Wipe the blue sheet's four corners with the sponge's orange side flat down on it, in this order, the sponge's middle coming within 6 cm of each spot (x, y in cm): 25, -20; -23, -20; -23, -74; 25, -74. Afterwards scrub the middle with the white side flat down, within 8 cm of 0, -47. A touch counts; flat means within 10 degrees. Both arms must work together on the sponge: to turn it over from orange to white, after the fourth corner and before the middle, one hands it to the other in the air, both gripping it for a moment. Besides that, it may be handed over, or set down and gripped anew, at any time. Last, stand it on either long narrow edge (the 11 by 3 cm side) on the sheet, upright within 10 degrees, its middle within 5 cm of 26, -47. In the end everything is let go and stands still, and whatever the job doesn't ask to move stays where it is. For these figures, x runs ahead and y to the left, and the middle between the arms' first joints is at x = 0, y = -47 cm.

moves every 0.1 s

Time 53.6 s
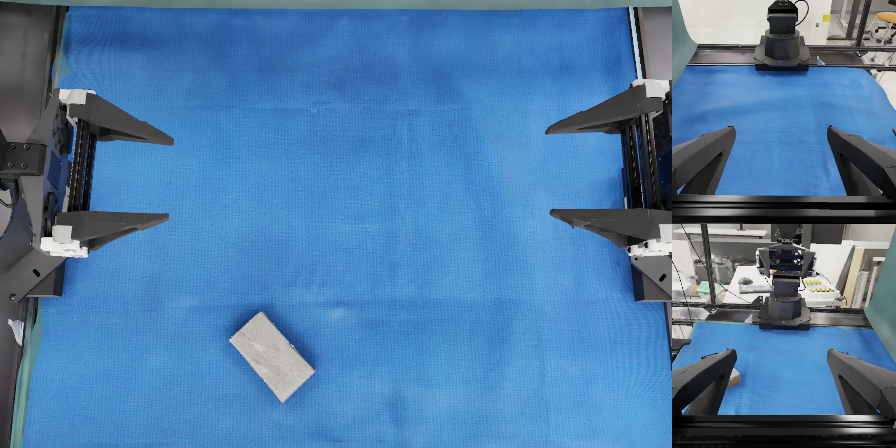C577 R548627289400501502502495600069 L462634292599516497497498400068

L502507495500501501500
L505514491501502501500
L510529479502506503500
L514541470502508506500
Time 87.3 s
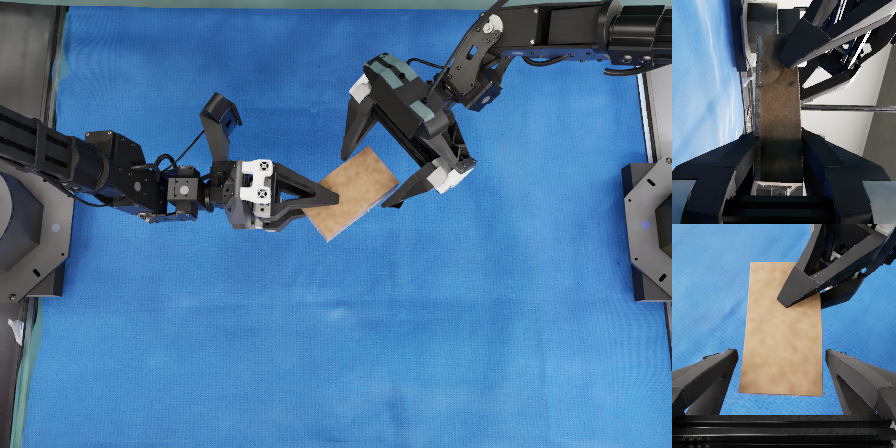C577 R510666299440565454437498578067 L502666294600500497500400501020

hold
hold
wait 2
R504495502
R508489505
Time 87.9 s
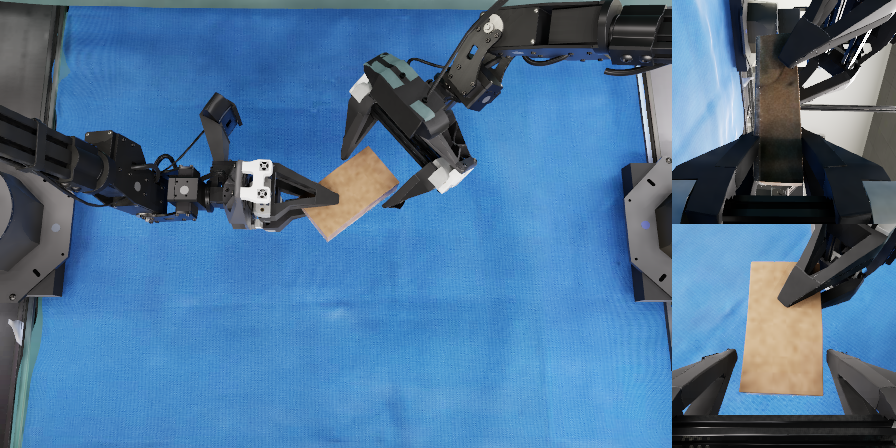C577 R510665299441565453437498578068 L502666294600500497500400501020

R516473513 L500501506504498502490
R523461520 L500502511508497503490
R527454524 L500505524516494508490
R527453525 L501506536522492511490
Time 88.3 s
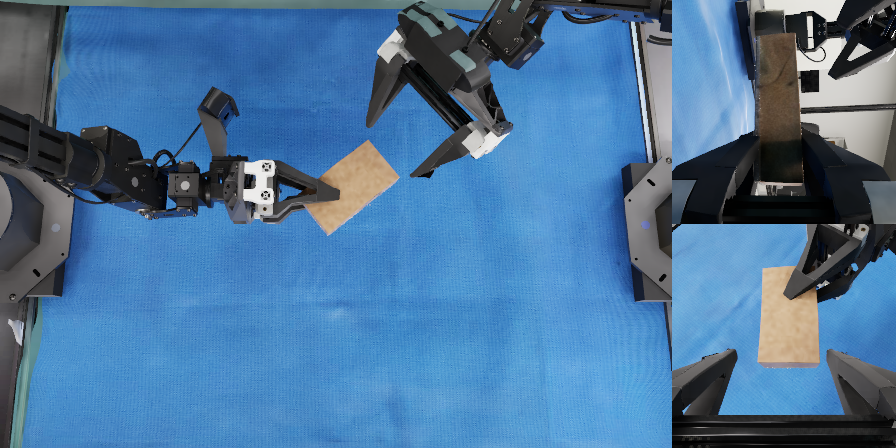C577 R518653306440565453437499578068 L502667298600506500506401487020

R522463518 L501508545526491515490
R515473512 L500510547527492516490
R507485505 L499511547527493518490
R503493502 L500511547526495519490
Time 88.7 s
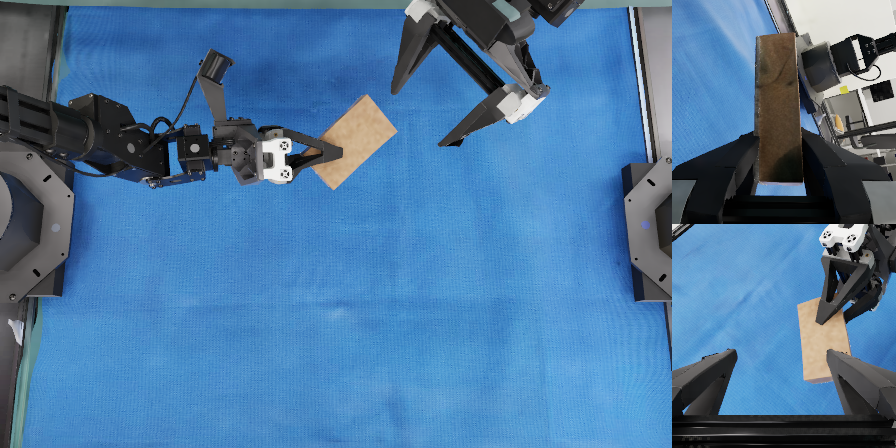C577 R523645310440565453437498578068 L502670313597522513526414456020

R501498501 L500513547526496520490
R500498502 L500514547525497521490
L499515547524499522490
L499516546523501522490
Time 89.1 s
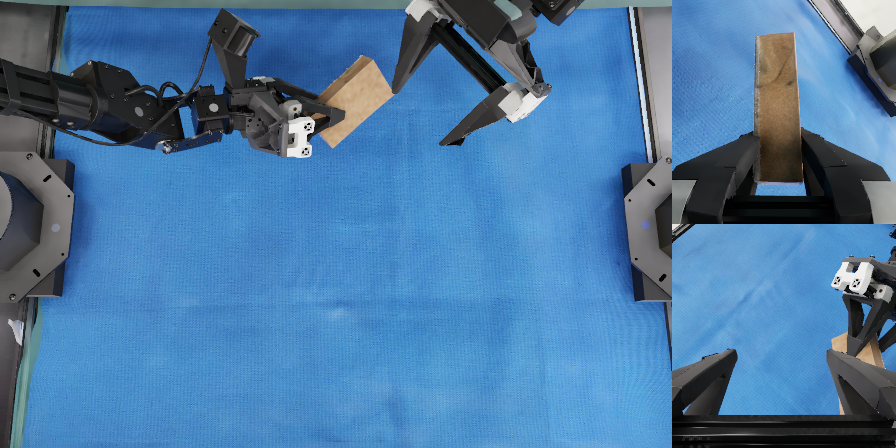C577 R523644310440565453437498578068 L502675328589540524544442432020

L499517548522503523490
L499520547521504525490
L498525548519505526490
L498526548518507526490
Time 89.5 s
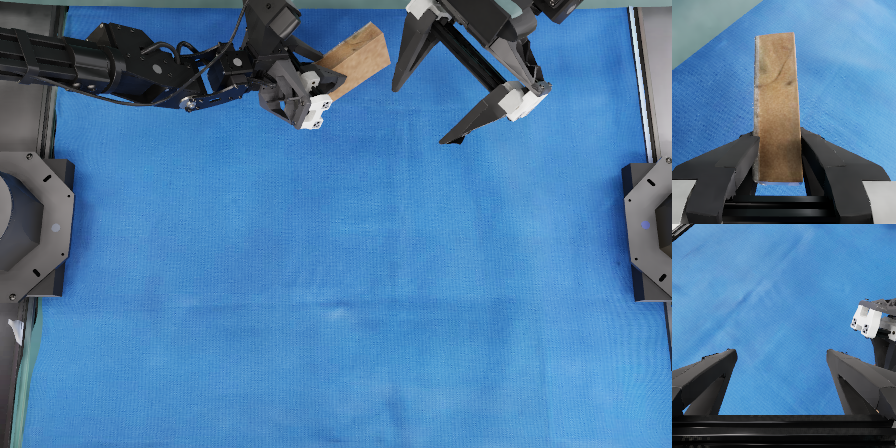C577 R523644310440565454437498578068 L503680344577556531550478416020

L498525541514507522490
L498524532510506519490
L499525520505503511490
L498527512501500505490
